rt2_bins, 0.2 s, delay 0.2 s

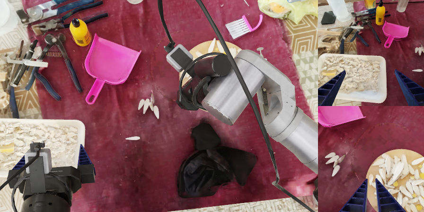R 425 -88 44, 34 20 -92, 53 -85 1, 18. L 338 231 106, 80 -10 -59, -15 -99 -3, 103. Camera 183 42 1028, 21 -5 -98, -22 -98 0

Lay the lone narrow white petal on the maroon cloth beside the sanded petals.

0 128 127 126 128 127 119 212 128 128 128 128 128 128 0
